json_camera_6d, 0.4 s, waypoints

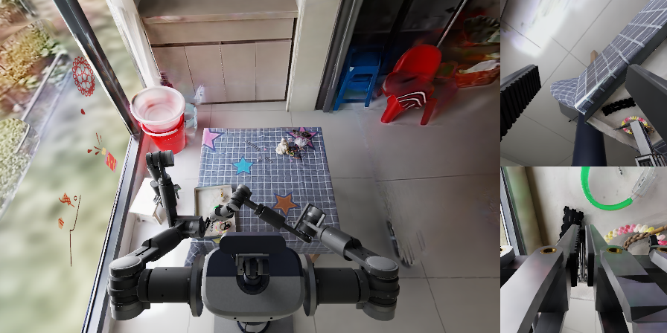R -190 279 1427, -37 35 86, 92 24 30, 6. L -398 180 1375, 2 62 78, 76 -53 39, 74. Camera 1401, -1 -55 -84
{"right": {"position": [-0.190, 0.279, 1.427], "rotation": [0.102, -0.904, 0.416, 0.923, 0.242, 0.300], "gripper": 0.006}, "left": {"position": [-0.398, 0.180, 1.375], "rotation": [-0.655, -0.583, 0.480, 0.755, -0.526, 0.391], "gripper": 0.074}}

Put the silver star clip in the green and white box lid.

{"right": {"position": [-0.192, 0.290, 1.439], "rotation": [0.105, -0.903, 0.418, 0.921, 0.247, 0.302], "gripper": 0.020}, "left": {"position": [-0.398, 0.180, 1.375], "rotation": [-0.654, -0.584, 0.480, 0.756, -0.525, 0.390], "gripper": 0.073}}
